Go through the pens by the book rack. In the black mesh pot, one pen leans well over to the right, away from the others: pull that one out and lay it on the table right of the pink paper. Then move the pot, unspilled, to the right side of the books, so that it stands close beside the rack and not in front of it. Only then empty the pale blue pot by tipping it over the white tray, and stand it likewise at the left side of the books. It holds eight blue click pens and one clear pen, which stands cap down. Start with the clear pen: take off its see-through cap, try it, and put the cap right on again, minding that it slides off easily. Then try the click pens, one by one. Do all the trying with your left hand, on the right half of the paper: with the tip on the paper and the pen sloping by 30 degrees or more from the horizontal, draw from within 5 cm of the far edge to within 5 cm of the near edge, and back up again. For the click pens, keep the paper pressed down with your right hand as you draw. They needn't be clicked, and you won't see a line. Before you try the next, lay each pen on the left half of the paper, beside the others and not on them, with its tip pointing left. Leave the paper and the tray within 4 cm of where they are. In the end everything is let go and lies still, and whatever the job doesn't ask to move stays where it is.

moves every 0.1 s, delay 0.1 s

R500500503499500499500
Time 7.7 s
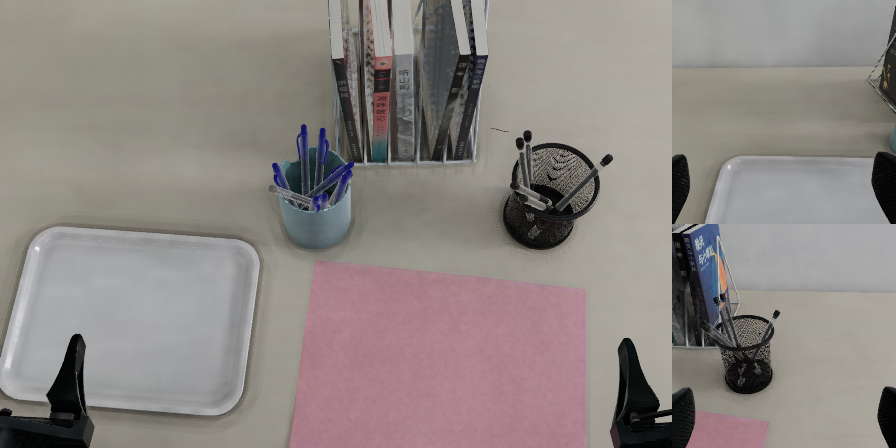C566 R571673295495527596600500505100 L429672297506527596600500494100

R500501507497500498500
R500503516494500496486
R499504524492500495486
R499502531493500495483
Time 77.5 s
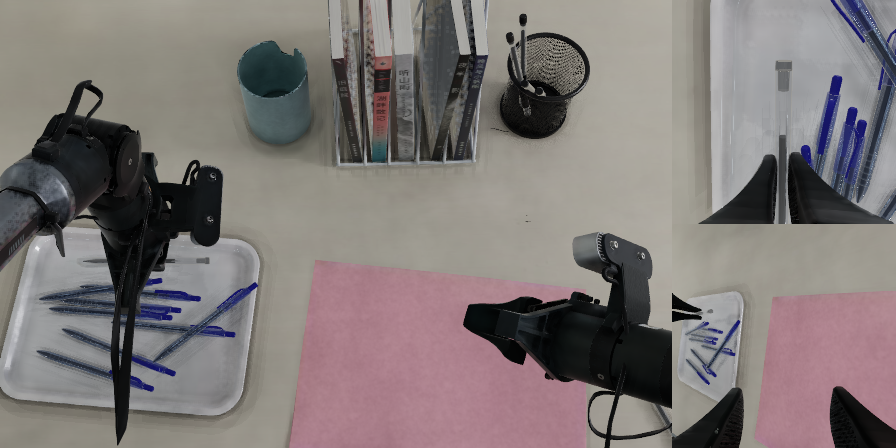C566 R531685303433562541569572504047 L448707327500600499499499400007

L498494503
L498497502
L499499501
hold
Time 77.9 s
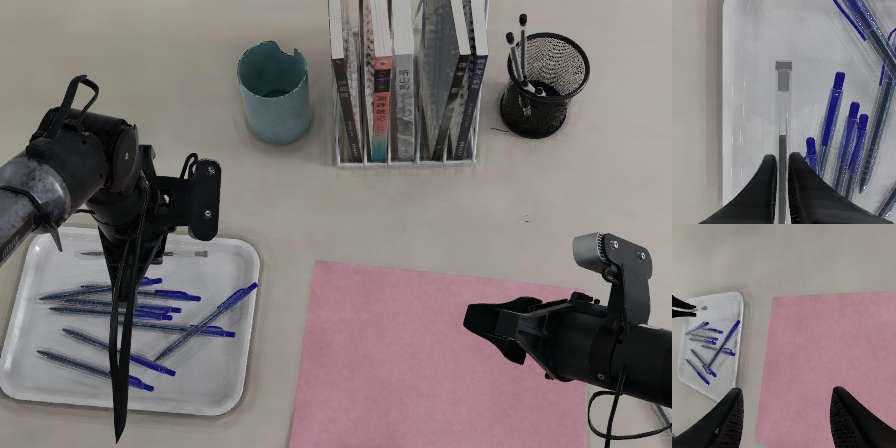C566 R531685303433562541569572504047 L448705328499600501498501400007

hold
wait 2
R500500501 L502497499500499500494
L503493499500497500494
L509491497500491500494
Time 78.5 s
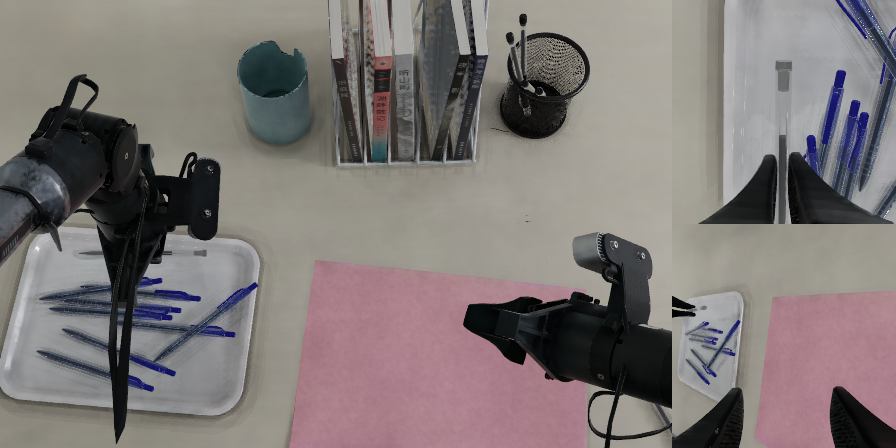C566 R531685303433562541569572504047 L448705328499600501499501400007

L515491495499486500494
L520495493499481500494
L523498492499478500494
L525500492498477500494
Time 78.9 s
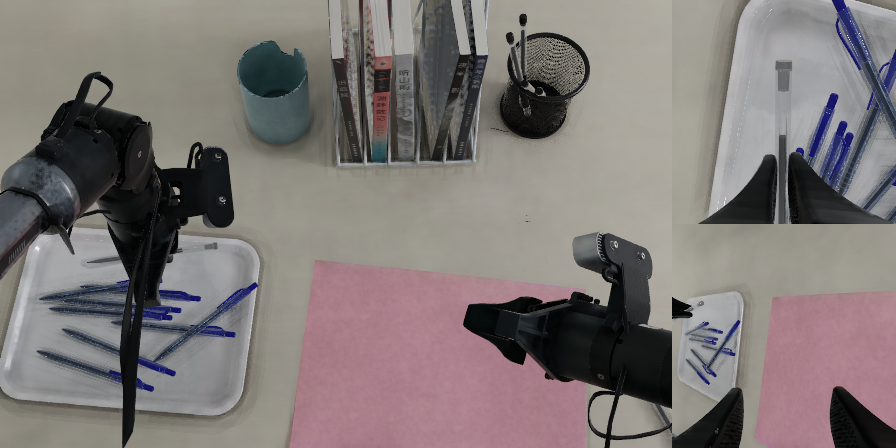C566 R531685303433562541569572504047 L452702327499600500516501401007

L526500492498476500494
L527500492498476499494
L527501491497475499494
L528502492496475499494
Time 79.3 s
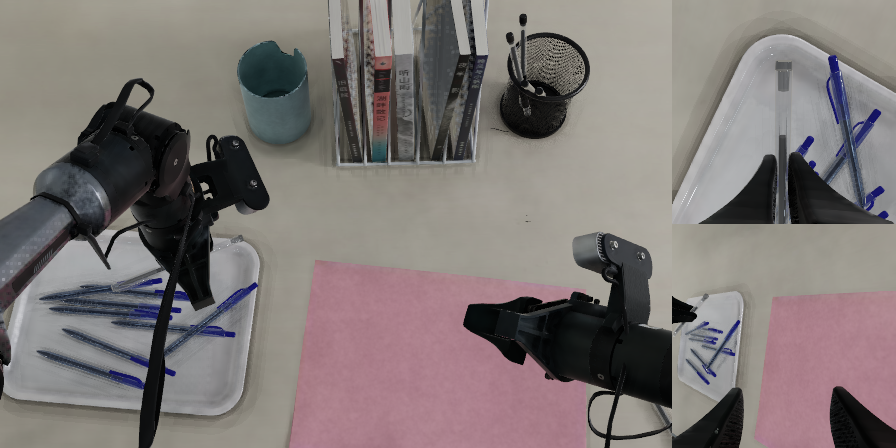C566 R531685303433562541569572504047 L460701325498600500542500409007

L529502492495475499494
L532501492495476498494
L533500492495476497494
L535499493494476496494
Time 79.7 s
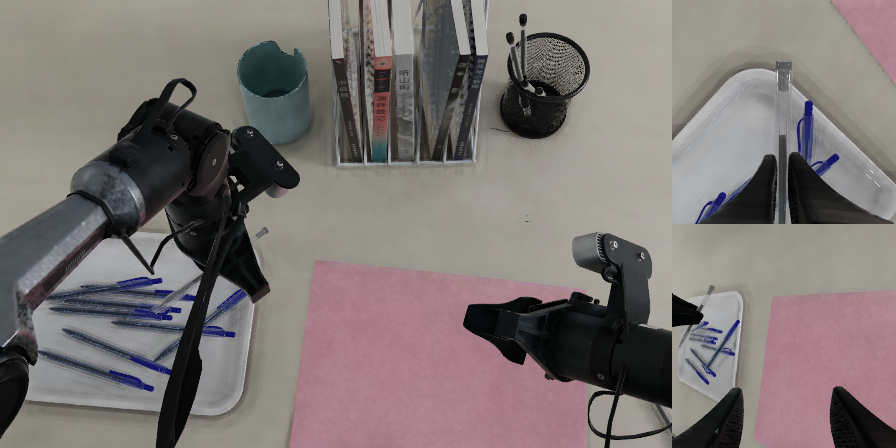C566 R531685303433562541569572504047 L468700323499600497565498424007

L537499494494476495494
L539498495494476493494
L541497496494476492494
L544495498493477491494
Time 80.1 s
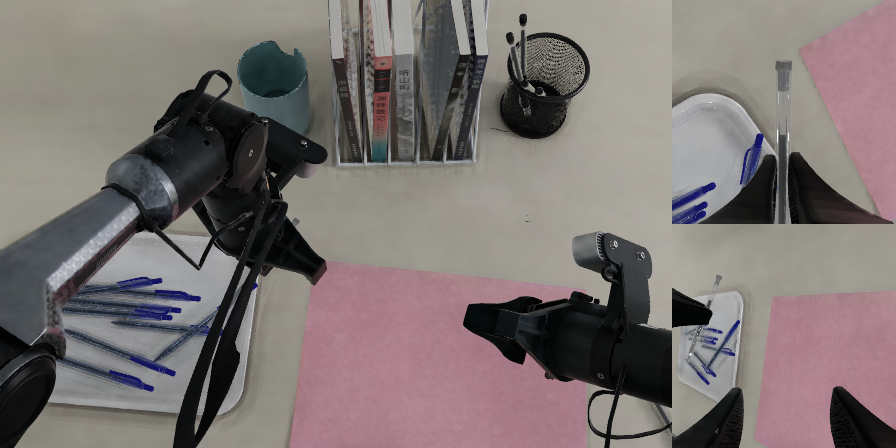C566 R531685304433562541569572504047 L480698322506600494583491444007

L547494499493478490494
L548493501494480488494
L548492503495482487494
L538495503496487489494
